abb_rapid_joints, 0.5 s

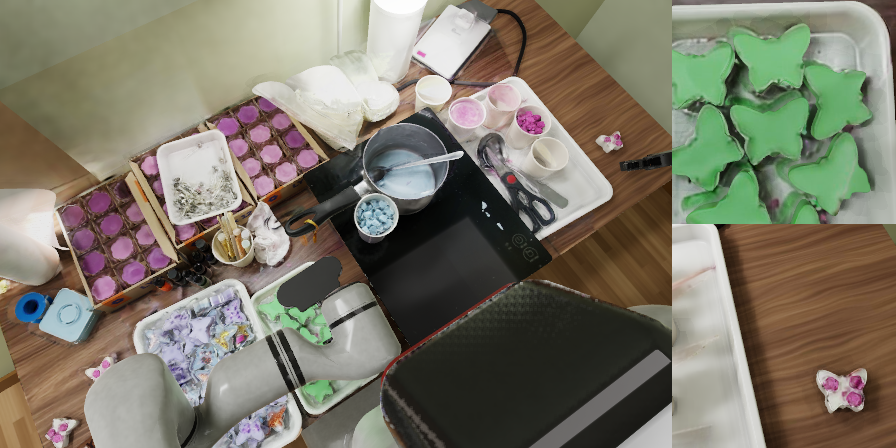R joints -20 85 -56 -60 -114 -68 134, 138 -624 63, 34 -11 -93, -29 -96 0, 53. L joints -53 -119 153 90 138 83 -277, 163 25 8, 0 0 -100, -4 -100 0, 0. Camera 137 67 773, 27 -17 -95, -53 -85 0
T_ROB_R: MoveAbsJ [-19.5,85.4,-56.4,-60.3,-114.4,-68.1,133.6], vmax, fine, tool0;
T_ROB_R: g_MoveTo 52.8;
T_ROB_L: MoveAbsJ [-52.6,-119.4,153.3,89.9,137.9,83.1,-276.6], vmax, fine, tool0;
T_ROB_L: g_MoveTo 0.0;

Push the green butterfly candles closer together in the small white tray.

T_ROB_R: MoveAbsJ [-5.3,80.6,-58.1,-39.9,-115.4,-64.0,128.9], vmax, fine, tool0;
T_ROB_R: g_MoveTo 52.4;
T_ROB_L: MoveAbsJ [-49.9,-112.5,153.5,95.8,136.7,82.7,-275.0], vmax, fine, tool0;
